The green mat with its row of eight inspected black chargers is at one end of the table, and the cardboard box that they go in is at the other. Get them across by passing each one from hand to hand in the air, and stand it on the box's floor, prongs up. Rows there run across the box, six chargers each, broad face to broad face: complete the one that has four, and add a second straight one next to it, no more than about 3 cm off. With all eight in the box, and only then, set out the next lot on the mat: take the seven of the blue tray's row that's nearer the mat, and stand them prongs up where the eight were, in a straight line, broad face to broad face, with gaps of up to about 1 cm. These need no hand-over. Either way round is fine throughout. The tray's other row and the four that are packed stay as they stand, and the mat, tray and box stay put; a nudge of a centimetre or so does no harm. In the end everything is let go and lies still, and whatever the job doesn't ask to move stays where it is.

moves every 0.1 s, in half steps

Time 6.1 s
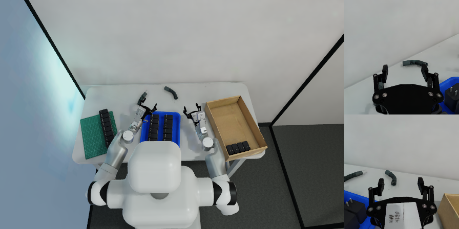C557 R530762436470493595595496530070e569771295 L469761443544493590588522458070e407768310

R502500496494502499500 L487502485499496498500
R502498490487504497500 L476502468496494498500
R506492485486504499500 L463504453495492497500
R506490482486504499500 L455502446496492498500
R508492478485504497500 L455506443496492498500
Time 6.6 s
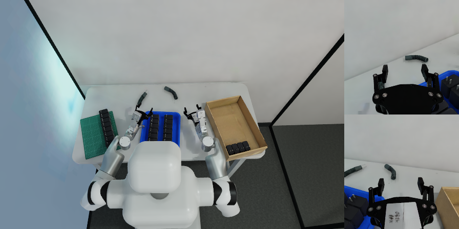C557 R530762433473505596596498527070e569771293 L461762434539495592591519463070e403767300

R505490475487504497500 L455506443495492497500
R507490474487504497500 L457506442495492497500
R507492474486504499500 L454506442494492499500
R509488474486504499500 L455506443494492499500
R508490475486504499500 L455506443495492497500
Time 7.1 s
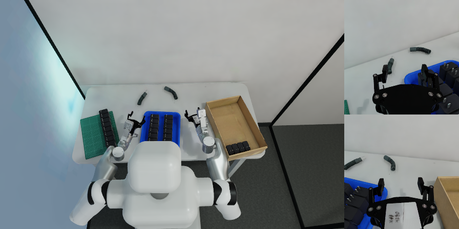C557 R532760427476518596597500524070e570770290 L451763421533499594593516468070e397763285

R508488475487504497500 L457504442495494497500
R508488475486504496500 L454504442496492498500
R507488474486504499500 L454504442496492498500
R506486476487504500500 L457508442495492497500
R506488476487504497500 L455506443494492499500
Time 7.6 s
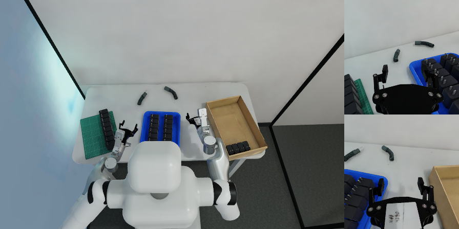C557 R534759420480531593598501521070e569770290 L440764407526501596596511474070e392754269

R506486476487504497500 L457506442494492499500
R506484479487504497500 L457506442495492497500
R507484481489506499500 L456510441495492497500
R504486483487506500500 L456510441494492499500
R501488486487504500500e486504530 L457514442493492498500
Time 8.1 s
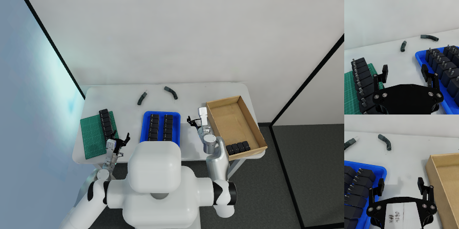C557 R535758414485546588599502516070e565772294 L428766391519505598598508480070e390740253

R502486490489504499500e531490540 L457514442495492497500
R505488493487504497500 L458516441493492498500
R506490495486504493500 L458520441493492498500
R506490495489502493500e559470549 L460520442496492498500
R505492496488502495500 L460524442493492498500
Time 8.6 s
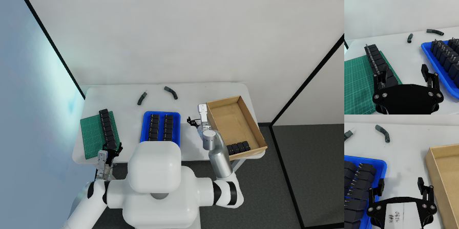C557 R536756411488557581599502513070e577767304 L418769376513509599599505487070e394728242

R507494496488504495500 L459528445493492498500
R503492500495502497500e528480531 L473518465497494500500
R503494497493502498500e530478530 L478518471496494498500
R506496495489504496500 L480514470496494498500
R503494500493502498500 L482514476494496499500
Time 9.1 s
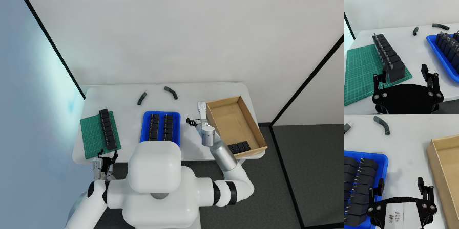C557 R535756410490565575599504510070e588757314 L412774368508512599600503492070e398721237

R518494500493502488500 L485510482496496498500e529496481
R505498493486504496500e602352553 L486508483496492498500e537500479
R520490502495504491500 L487508487497492500500
R513490503496502493500 L492504491499496498500
R502498496492502496500e523434525 L493506488499496498500
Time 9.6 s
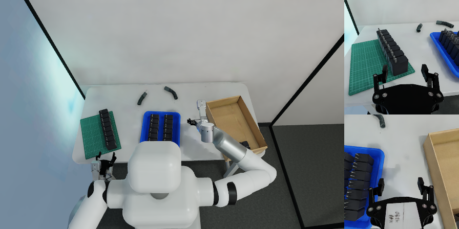C557 R536756408493572569600502508070e605733323 L410775364504514599600501496070e403720234

R508492501493504495500 L491508486496496498500e528500487
R508492501495504497500 L493508488496494498500e533502486
R507492499493502498500 L488504489499492498500
R507494496492502496500 L491504489499494498500
R507494502496504498500e507454512 L495506491
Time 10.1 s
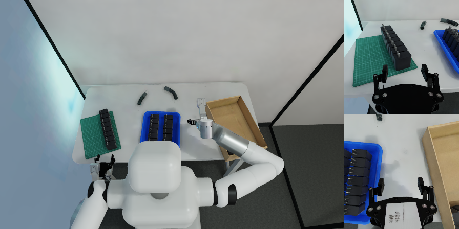C557 R537755407496577564600501506070e608721327 L408777362500517599600500500070e407720231

R507494505 L499504496e518502493
R504496502 Le518504493
hold
hold
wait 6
R496500501501498504500 L502514512494488499500
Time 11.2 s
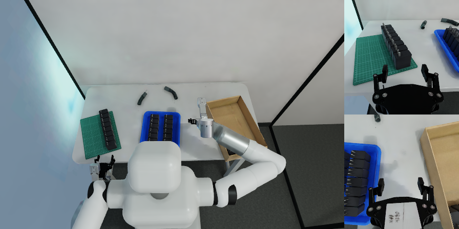C557 R537755407497577564600500505070e609718328 L408777361500517599600500500070e410720231

R494500502502498509500 L503526526489478499500
R494502502503500510500 L515530540491474495500
R491504502502500512500e509484489 L517536548491472495500
R487504500501500510500e508484494 L517540551491472495500
R488500505502500509500 L516538554493474495500
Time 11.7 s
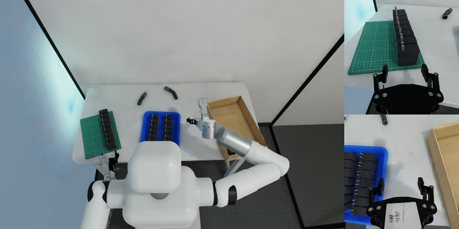C557 R534755408488575565599511506070e611716325 L409789371474530592596501526070e419739236

R483500504503498510500 L510536552496482495500
R484504503503500510500 L505530550497490497500
R483506504502500512500 L496526545
R481504503501498510500 L492522543
R483504504501500510500 L491518536
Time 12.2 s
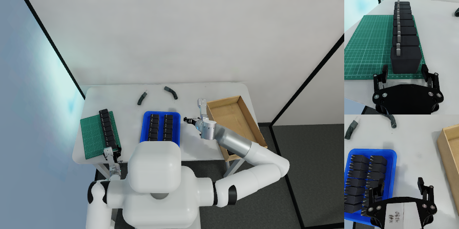C557 R529755409480571567598520508070e611716324 L408797382469532589594501533070e423753246

R481502505502500512500 L490514532
R481504505502498512500e502498499 L494506518502500499472
R483502504503500510500 L497502505502500499472
R485502504503500510500 L500500500500500500481
R481502503502498512500 L500500500500500500487
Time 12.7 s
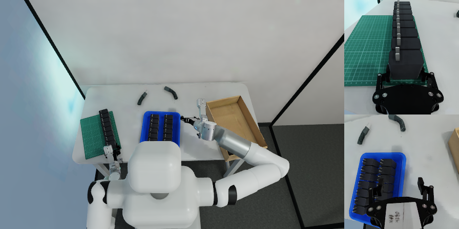C557 R524755410472567569595530510070e611717324 L407798385469532590594500533056e422755248

R484504503501500510500 L502480496506504510487e479490494
R484502506502500509500 L502458493512508521487e471480487
R480502504502498512500 L511442491512512524490
R481502503502500512500 L514434488514512523490
R483502504502500512500 L528434500515510524490
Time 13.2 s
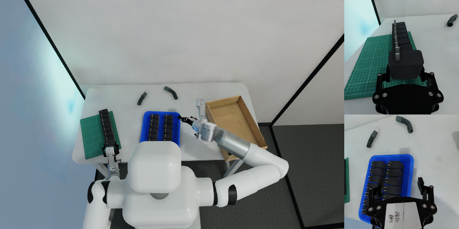C557 R519754411465562570591539511070e611718323 L408786384471516594595516526056e417752246

R478500502502498512500 L539442509515510524490
R481500503501500510500 L550448523515512521490
R481498503501500510500 L554454530514510520490
R480498504502498512500 L558462535514510520490
R481498505503498510500 L559468534514510520490
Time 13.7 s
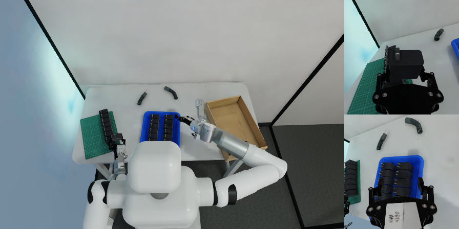C557 R514753412458557571587548513070e610720324 L421774390478499598592533521056e416755250

R483498504503500510500 L559472537512510521490
R481496503502500512500 L559472537511510519490
R480498501502498512500 L559470537514510520490
R481496503502498512500 L559470537514510520490
R481496503502500512500 L560472538514510520490
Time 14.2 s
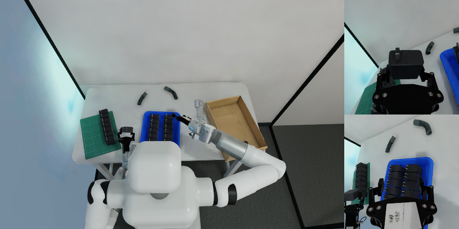C557 R510751412452550572581556515070e609722324 L436767399488485598586549517056e417762260

R481494503502500512500 L558470538514510520490
R481494503502498512500 L558470538514510520490
R483494504502498512500 L559468537514510520490
R484494503501500510500 L559468537512510521490
R484494503501500510500 L558466535512510521490
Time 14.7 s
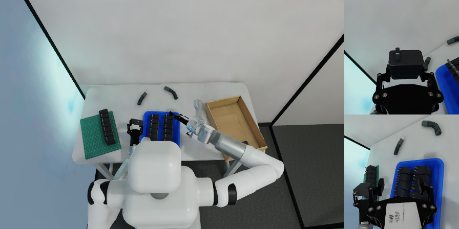C557 R505749413447544572575564516070e609724324 L450760408501473596576563517056e417768272

R481490503502498512500 L558464535514510520490
R483492501502500512500 L558464535514510520490
R484492503502500512500 L558464535512510521490
R483490501502498512500 L557462533512510521490
R486490502503500510500 L555458532515512521490
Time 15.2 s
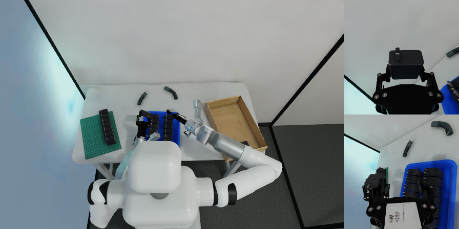C557 R502746414442537573569570519070e608725325 L462752416514465593565574518056e417772284

R486490502502500512500 L555458532515512521490
R483490498502498512500 L555458532514510523490
R487490500502498512500 L552460527511510519490
R493494501501500507500e495516497 L533472517507506512490
R483480501503500516500e490524498 L534470519509506514490
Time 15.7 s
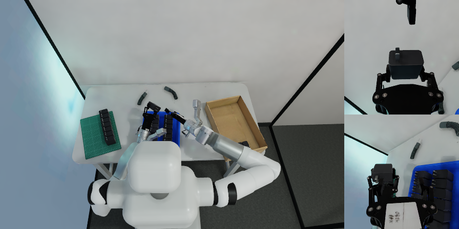C557 R498742414438529573561577521070e607728324 L475743424528459587552583522056e416772297

R467464501506498529500 L547464526511510519490
R472466500505496535500 L543460524515512521490
R480476501505496535500 L534468519515510521490
R494494502503500519500 L518484509507506512490
R498506501 L508492501
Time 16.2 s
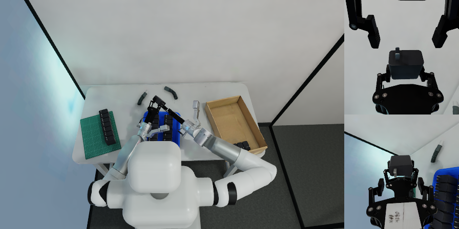C557 R493735414432510573541587526070e605733323 L482737429540457581541587526056e414771307

L505498496
L505498496
L505498496
L503498497
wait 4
R491502511
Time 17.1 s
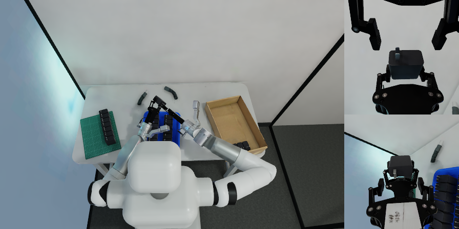C557 R493736414432510573541587526070e605733323 L483737428540457581541587526056e414771307

R482502523
R471500534
R467500541502498499500
R472498532
R481498524
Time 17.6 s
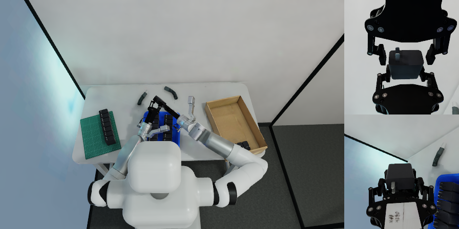C557 R487736422432510573541587526070e598737331 L483737428540457581541587526056e414771307

R489498512502500499471
R494498505502500499471
R497498500502500499481
R498500501500500500486
R500500500500500500486 L502500499501500502514
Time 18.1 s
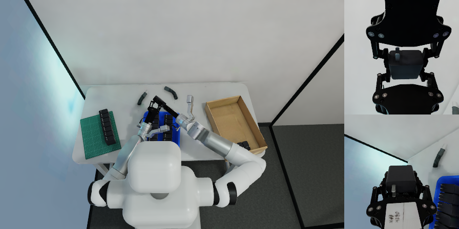C557 R486736423432510573542587527056e597738332 L482737428540457581541587526057e414771307

R500500500500500500486 L502500499501500502514
L500500500500500500512
hold
R513496484501496494490 L495508491499498498500
R526494468504492489490 L490512482497498497500
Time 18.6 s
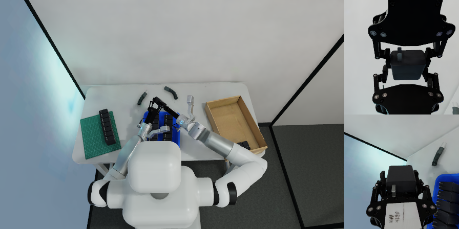C557 R487737421431512571543586528056e599736330 L482737427540456581542587526069e414771305

R543498464505490488490 L483520473496498495500
R553504464505490488490 L476524465496498495500
R562516469503488485490 L469528466496496495500
R563524473504486483490 L466526469496496495500
R567526480506486479490e535460448 L463526474492494491500
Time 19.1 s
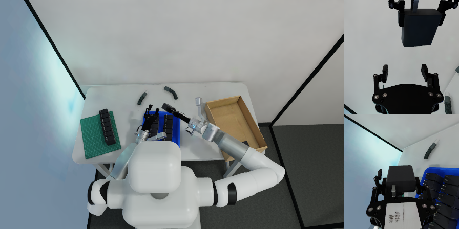C557 R500739413425518563550578538056e610725319 L476742419536457583546585525069e411771296

R568530482505484478490 L460526474490492485500
R568528485505484478490 L460526474489490481500
R569530486506484476490 L460528476488490479500
R568526488506484476490 L460526476488490479500
R569528489506484476490 L458526478486490480500
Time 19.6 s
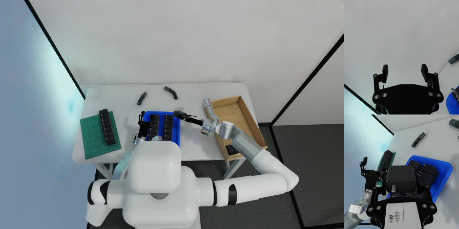C557 R516747408420531551558564551056e615716310 L467748412522460589559578520069e412770284

R567526486506484476490 L458526478486490480500
R567526486506484476490 L458524478488490479500
R568524485506482476490 L458524478488490479500
R568524485505484478490 L458524478488490479500
R568522485505484478490 L457526476488490479500
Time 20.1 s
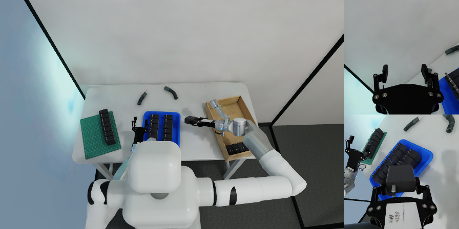C557 R532754403421546540560548564056e617710305 L457753407508467594572568517069e414768274

R567520480506482476490 L457526476488490479500
R568518482508484478490 L458524478486490480500
R567518480506484479490 L458524478489490481500
R567516480505484478490 L460524476489490481500
R567514480505484478490 L458526475486490480500
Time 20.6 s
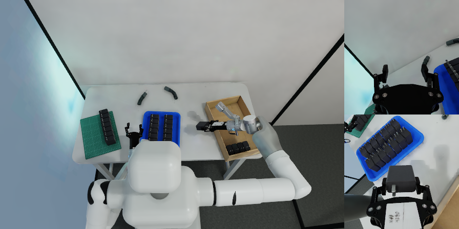C557 R549759398426560530556531577056e618706302 L447759401495477597582555517069e416765265

R567512478506482476490 L457524476488490479500
R567510478508482478490 L457524476488490479500
R566508476506484479490 L460524476486490480500
R566510476505484478490 L460524476487490482500
R567508478506484476490 L458526475489490481500
